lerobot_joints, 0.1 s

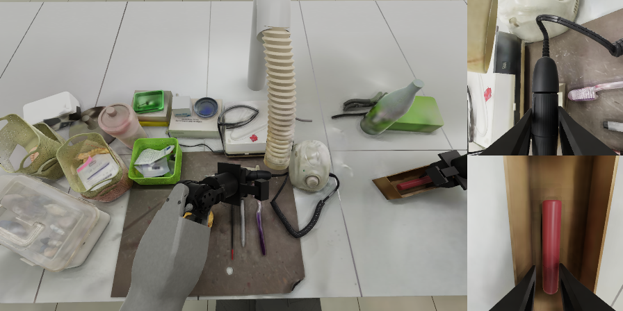R joints -26 -67 57 90 12 -1 63, 454 -418 34, -5 17 -98, 97 26 -1, 26. L joints -13 22 -10 -109 -43 -2 55, 459 119 74, 44 -57 -70, -85 0 -53, 29. Camera 274 157 633, 41 0 -91, -1 -100 0
{"right_j1.pos": -25.8, "right_j2.pos": -66.6, "right_j3.pos": 56.7, "right_j4.pos": 89.7, "right_j5.pos": 12.1, "right_j6.pos": -1.0, "right_j7.pos": 62.5, "right_grip.pos": 29, "left_j1.pos": -13.5, "left_j2.pos": 21.6, "left_j3.pos": -10.4, "left_j4.pos": -109.2, "left_j5.pos": -43.5, "left_j6.pos": -2.1, "left_j7.pos": 55.1, "left_grip.pos": 32}

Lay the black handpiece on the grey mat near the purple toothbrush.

{"right_j1.pos": -26.2, "right_j2.pos": -68.0, "right_j3.pos": 55.9, "right_j4.pos": 91.5, "right_j5.pos": 11.1, "right_j6.pos": -1.9, "right_j7.pos": 63.1, "right_grip.pos": 30, "left_j1.pos": -17.9, "left_j2.pos": 20.8, "left_j3.pos": -9.2, "left_j4.pos": -113.6, "left_j5.pos": -42.4, "left_j6.pos": 2.1, "left_j7.pos": 56.8, "left_grip.pos": 0}
